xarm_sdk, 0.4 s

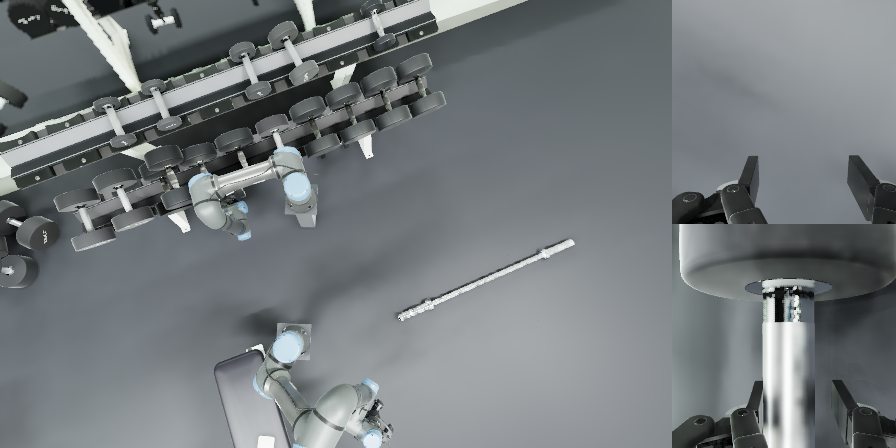R 527 -483 56, 14 -66 -73, -38 65 -66, 47. L -388 653 381, -10 -14 -98, 58 80 -17, 62. Camera -195 158 2266, 1 -21 -98, -100 -3 0
right.set_servo_cartesian([527.2, -483.5, 55.6, -138.0, -9.3, -157.5])
right.set_gripper_position(453)
left.set_servo_cartesian([-387.6, 652.6, 381.1, -170.1, 0.2, 144.3])
left.set_gripper_position(600)

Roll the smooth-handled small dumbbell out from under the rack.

right.set_servo_cartesian([519.2, -467.9, 60.2, -139.5, -9.4, -157.3])
right.set_gripper_position(450)
left.set_servo_cartesian([-387.6, 652.4, 381.1, -170.1, 0.3, 144.3])
